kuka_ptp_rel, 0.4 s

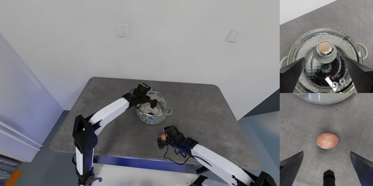R joints 39 69 37 -28 10 17, 243 -146 76, 46 16 -87, 33 -95 0, 88. L joints -37 109 100 -29 -2 0, 449 -17 225, 62 -43 -66, -58 -82 0, 78. Camera -60 17 828, 68 5 -73, 9 -100 2

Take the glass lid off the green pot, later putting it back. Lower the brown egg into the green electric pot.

R: PTP_REL {A1 -0.91, A2 3.00, A3 -0.54, A4 3.61, A5 -0.26, A6 -0.71}
L: PTP_REL {A1 0.00, A2 1.99, A3 1.05, A4 1.08, A5 -0.03, A6 -0.03}
L: GRIP(77.9)
